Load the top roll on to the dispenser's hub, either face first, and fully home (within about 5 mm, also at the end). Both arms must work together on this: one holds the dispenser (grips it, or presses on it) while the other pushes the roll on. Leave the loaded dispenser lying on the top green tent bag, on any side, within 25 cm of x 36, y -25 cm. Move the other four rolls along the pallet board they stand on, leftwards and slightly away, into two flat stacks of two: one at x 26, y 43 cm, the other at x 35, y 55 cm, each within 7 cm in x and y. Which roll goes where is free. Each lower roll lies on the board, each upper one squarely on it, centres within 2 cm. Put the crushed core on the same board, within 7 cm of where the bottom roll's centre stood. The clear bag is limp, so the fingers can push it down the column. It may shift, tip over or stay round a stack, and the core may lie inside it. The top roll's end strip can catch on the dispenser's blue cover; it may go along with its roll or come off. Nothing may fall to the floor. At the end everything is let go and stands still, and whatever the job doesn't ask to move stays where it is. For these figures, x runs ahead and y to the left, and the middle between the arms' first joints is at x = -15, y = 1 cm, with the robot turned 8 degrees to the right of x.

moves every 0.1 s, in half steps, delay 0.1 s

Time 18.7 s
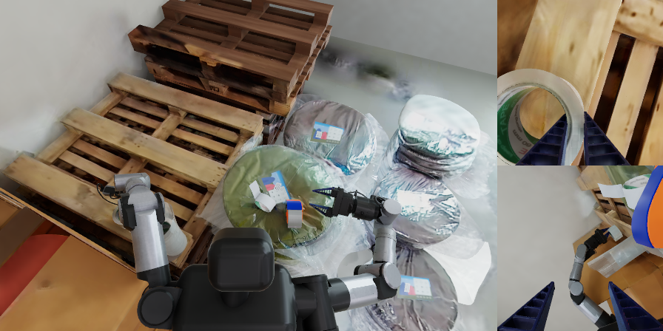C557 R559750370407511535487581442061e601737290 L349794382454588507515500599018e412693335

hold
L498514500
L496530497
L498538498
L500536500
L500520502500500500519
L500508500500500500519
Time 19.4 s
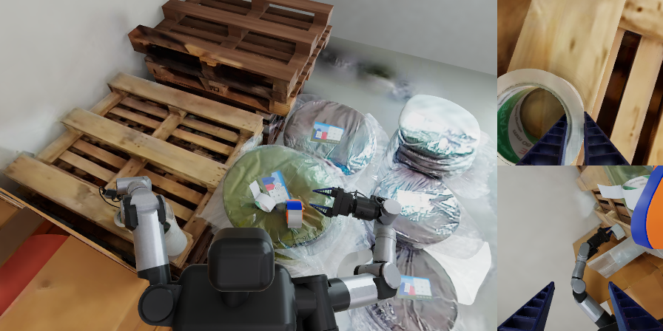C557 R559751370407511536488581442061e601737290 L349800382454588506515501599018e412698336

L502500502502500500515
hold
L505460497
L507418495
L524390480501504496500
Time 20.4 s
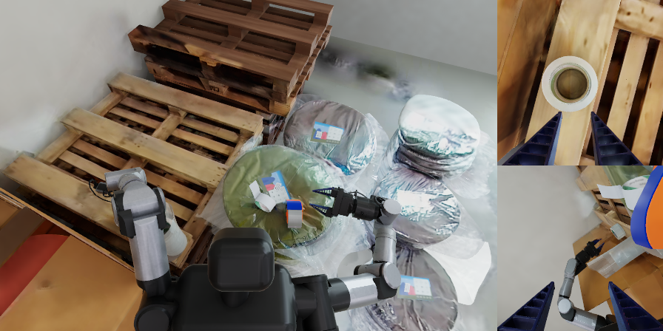C557 R559751370407511536488581442061e601737290 L359767371457590508520501598035e422666323

L558392445499508494500
L560394445499508494500
L572422431497512491500
L585448419498516489500
L595482406496518487500
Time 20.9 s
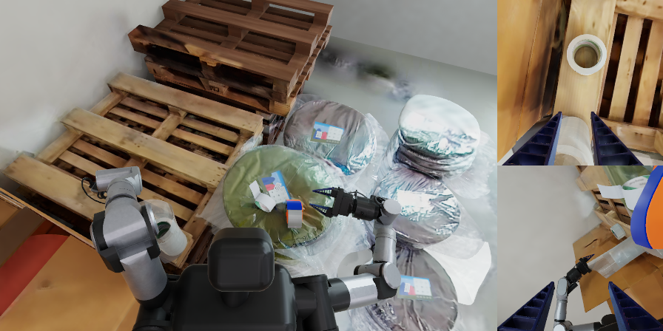C557 R559751370407511536488581442061e601737290 L375743356463593510529501596035e427646299

L597500405496518485500
L599508403494520485500
L599508405496522485500
L560506443497512491500
L519504481
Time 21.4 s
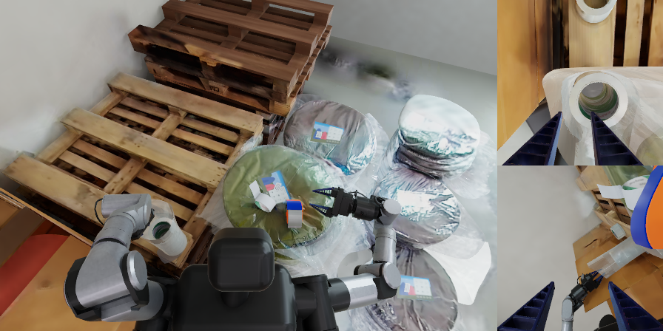C557 R559751370407511536488581442061e601737290 L398742333476596512544500590035e428639273

hold
hold
hold
L501548494
L500596490
L503618484
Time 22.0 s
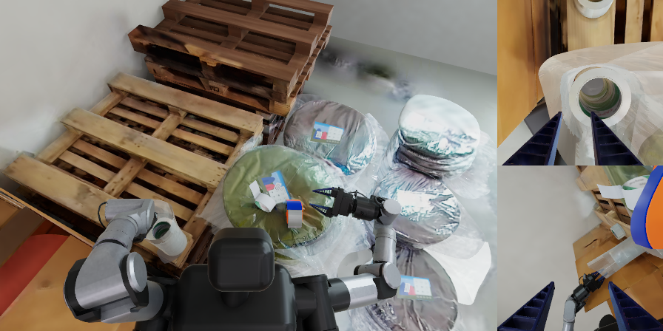C557 R559751370407511536488581442061e601737290 L399745333476596513545499589035e428639273

L504614488
L504588488
L502562488
L501532494498500500464
L501512494498500500464
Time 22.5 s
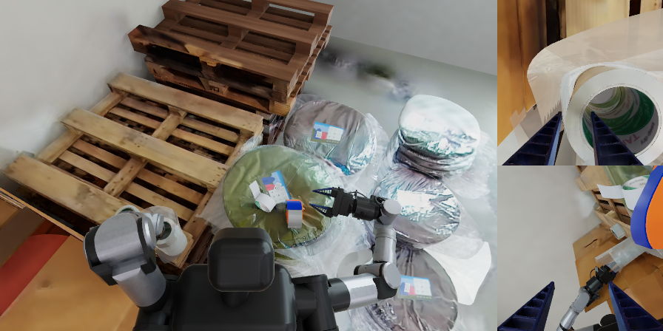C557 R559751370407511536488581442061e601737290 L399770331477597512545500590029e428643293

L500502500500502500478
L500500500500502500484
L500452498500500500484
L500402498500500500484
L493382517504496499490
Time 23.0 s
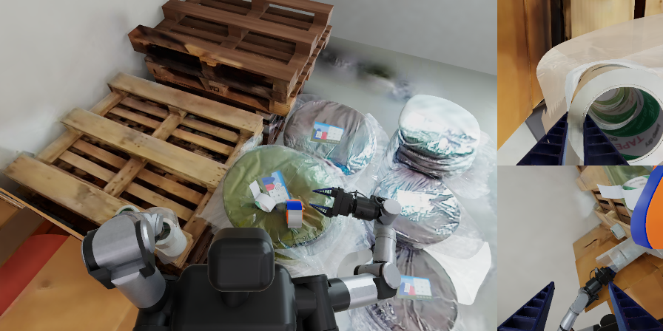C557 R559751370407511536488581442061e601737290 L399765329477597509545502589017e427643291

L486386522504494499490
L443434547506470501490
L403482569506448501490
L383508570500440500490
L383508572500440500490e482546631
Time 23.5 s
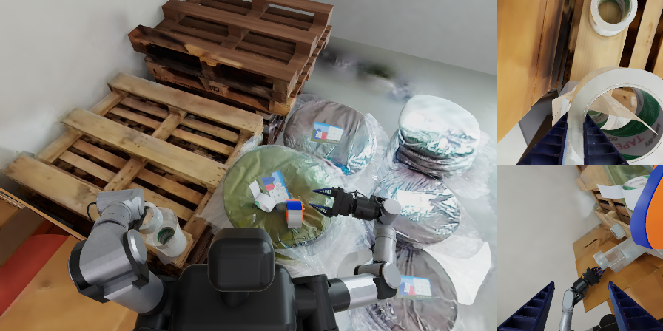C557 R559751370407511536488581442061e601737290 L386748339475597505520500598017e424643287

L391530569502444502490e486564633
L394550563499450504490
L415584547498458502490
L430604541500468502490
L440614532500470502490
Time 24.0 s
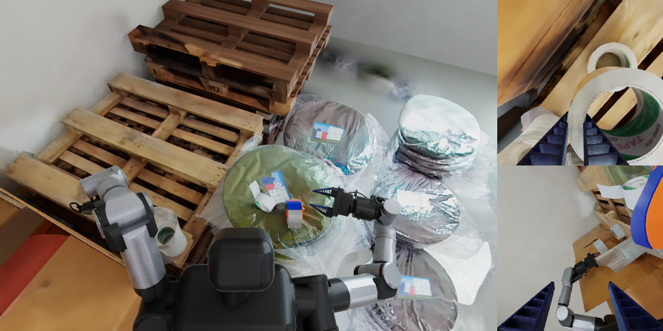C557 R559751370407511536488581442061e601737290 L363759353476597494478500597017e418658316

L439614534500470502490
L462566520498484502490
L481518505
L495496505
hold
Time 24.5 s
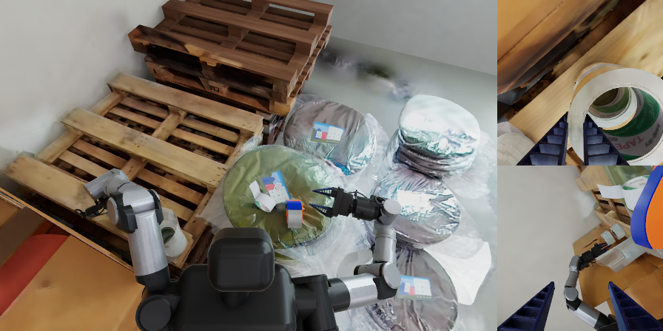C557 R559751370407511536488581442061e601737290 L353780359477597489460501592017e413680331

hold
L498514500
L496528499
L499538496
L499536496
R478500509519484481500 L498520498500500498520e504522511
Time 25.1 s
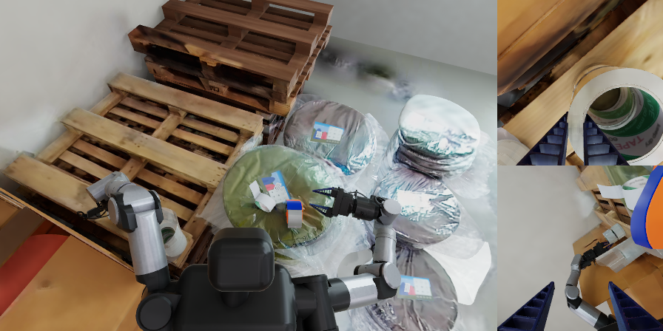C557 R559751370407511536488581442061e601736292 L352785359476597489460500592017e412682331

R454502519537468462500 L500506500500500498520e509516510
R445494525544462455500 L496500499498500502516
R445496523544464455500
R445496523544464455500 L502462498
R445496523544462455500 L505422497
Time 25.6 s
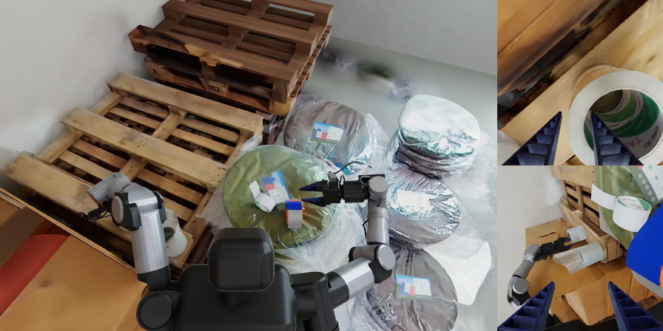C557 R547752374408536517531592474061e597730305 L352785358477597489460501592036e414683332

R446496521544462455500e484450546 L531402487502510500500
R446500521544462455500e483452540 L556404469502518498500
R452510520542462452500 L574410458501522496500
R452510518542462452500 L581416455501522496500
R446524521544462455505 L597446451503534496500
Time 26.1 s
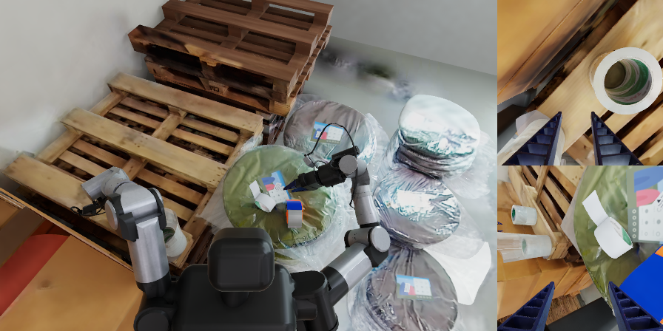C557 R535754380427567509567570525061e592720316 L363762351476597491472502596036e421662320

R439538522544460455505 L609472445503548494500
R436572522542460454513 L618494437501554492500
R435594524544462457511 L614502436501554494500
R440612518542462456516 L615506434499554494500
R443614515540462456511 L615506434499554494500
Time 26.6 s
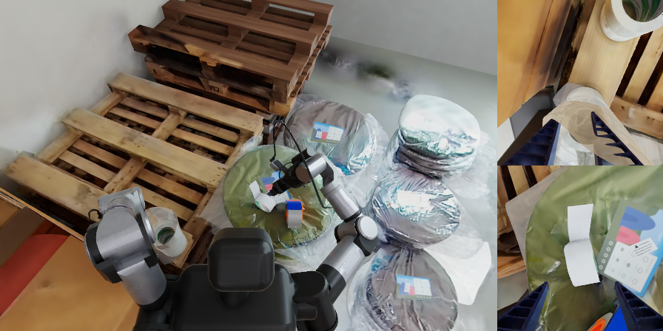C557 R521771388456587521571520568077e585721323 L389757336478597503515501599036e427644295

R463568504520476475506 L569504461501532496500
R485520493503492494500 L524502488500510498500
R502498502
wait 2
R493534495502494500495 L502546498
R484572489502488500495 L503594496
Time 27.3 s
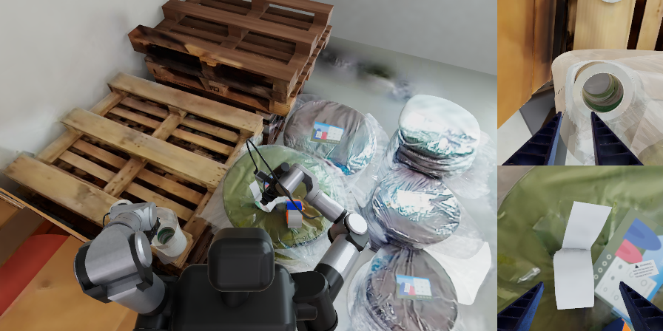C557 R514784389466590527562500579084e580726325 L400759331480598508534499594036e428642286

R484586487498492500500 L504620487
R490576500 L502618488
R495542503498500500460 L502618488e490572618
R498516498498500500460 L502618488e485584613
R500500500500500502463 L500596488
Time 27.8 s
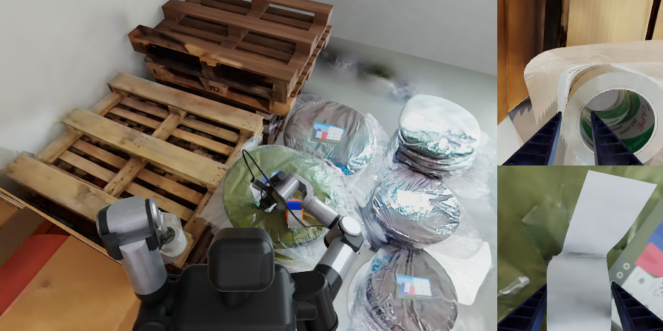C557 R512799388465590525558500581067e577733324 L401785331481598509534498594036e425652310

R498500500500500502481 L501574492
R500500500500500500481 L501538496500498500464
R500500500500500500481 L500512498500498500464
R502460498 L500502500500500500478
R503420496 L500502498498500500481
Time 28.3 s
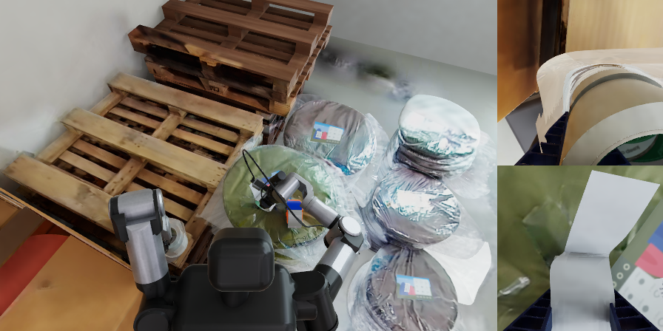C557 R512798388464590525558500582049e577732324 L401800330480598507534499594020e422664323

R474406487503494505490 L482496509498490500481e483498495
R444420470505488509490 L462490520500480500481e477496492
R409456450506480513490e485516506 L437492536502468500490
R387484438507476517490e473536504 L423496548502464502490
R372502428505472519490 L423500550502462502490
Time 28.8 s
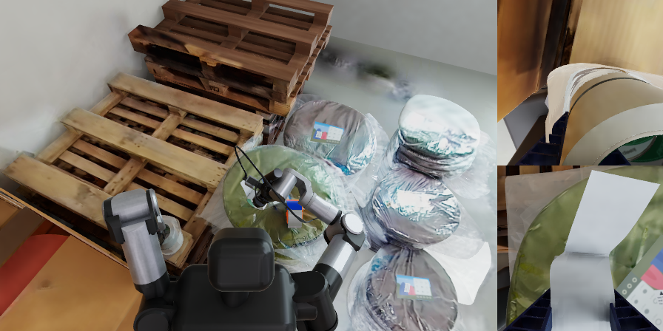C557 R498781381456586524550501587049e576729326 L393799334480598503518501598019e418665322

R375500432505474519490 L427500547502464500490
R376500430505474517490 L444502533502474500490
R376502430505474517490 L458502523502482502490e503522517
R374502430505472519490 L482502511500490502490e512514512
R376502430505472519490e433546499 L489500504
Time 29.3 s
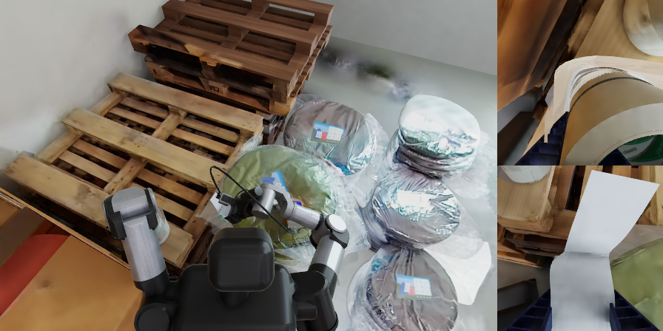C557 R466781364437576516527503596049e565739328 L380799342480598499494500600019e415670325

R378502431505474517490e428544496
R378502431505476517490
R430502460502486511490
R482502487
hold
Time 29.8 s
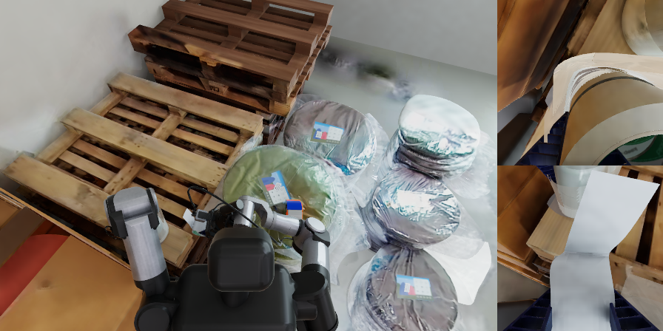C557 R440782349426567506509501600049e551747327 L379799343479598498494500600019e416671326

hold
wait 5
R447514489501496504490 L500500500500500500518
R394528476503494509490 L500498500500500500518
R378544467501490508490 L500498500500500500514
R389556475501492508490
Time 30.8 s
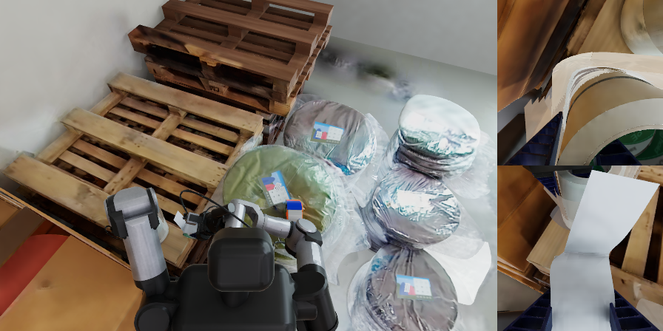C557 R430784348424564505507500600049e543749327 L379799343479598499494500600034e416670326

R431556486 L511454498
R469550491e478496500 L520406499
R490548500e495490507 L521382506
R498550500 L520382501
R502532500500500498527 L512374502502500498525
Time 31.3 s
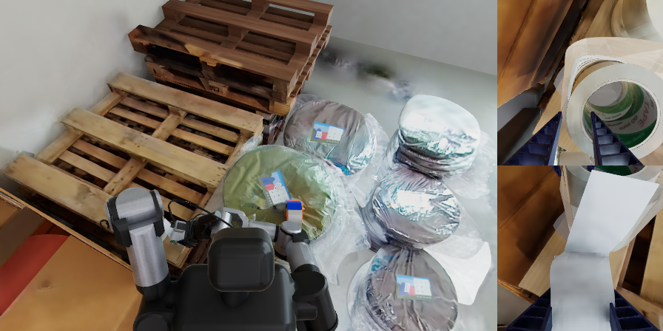C557 R414797344421561502503500600049e531750325 L382780343479598498494501600035e423659318

R500512498500500500527 L506366503502502498525
R496500497500498500521e500486510 L499418506502500500514
Re500486510 L501474508
hold
hold
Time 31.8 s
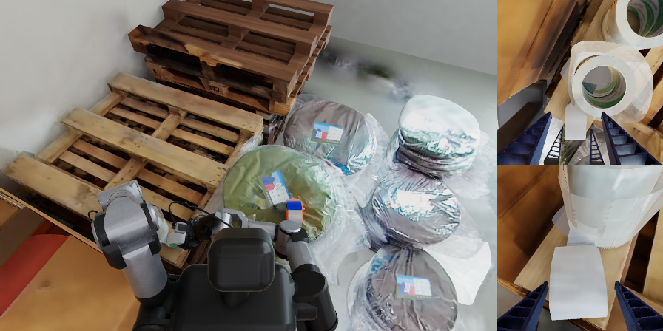C557 R414800344421561502503500600075e532749326 L384761343479598499494500600059e426648304

R518472499
R535444500
R538424500
R539424496
R553416497
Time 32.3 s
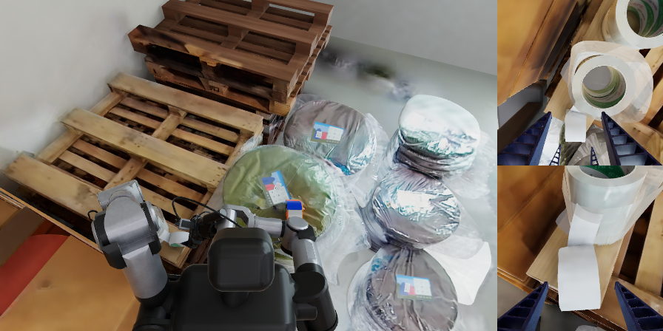C557 R421789344422562502503501600075e539746329 L384761343479598499494500600059e426648304

R565408497e563456523
R569404497e566454519
R567406497
R539444498
R510480500
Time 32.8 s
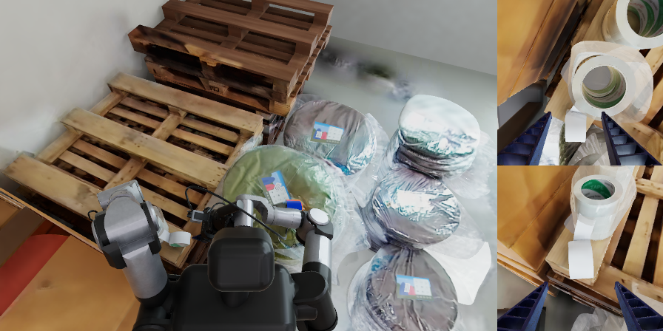C557 R437768343421562502503501600075e553737333 L384761343479598499494500600059e426648304

hold
hold
hold
hold
hold
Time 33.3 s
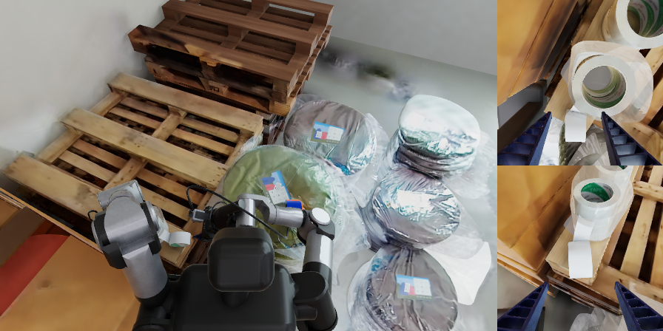C557 R438766343421562502503500600075e554736333 L384761343479598499494500600059e426648304

hold
hold
hold
hold
hold
